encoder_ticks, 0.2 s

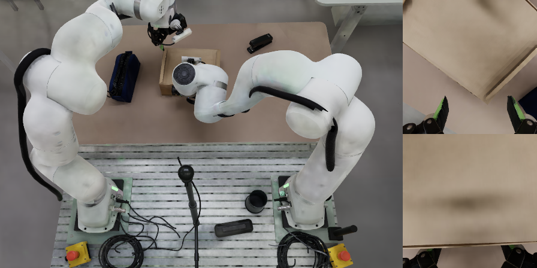R joints 47 9 7 -130 -32 146 84, 373 27 36, 34 -2 -94, -6 -100 0, 87. L joints -35 15 9 -101 -6 114 121, 549 107 142, -5 -4 -100, -61 79 0, 88. Camera -289 -28 1174, 39 1 -92, -1 -100 -2
2583,2147,2124,564,1688,3713,3009,87,1645,2217,2147,904,1983,3349,3425,88

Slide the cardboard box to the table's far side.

2556,2182,2110,607,1702,3719,2955,88,1637,2151,2171,814,1998,3388,3267,87
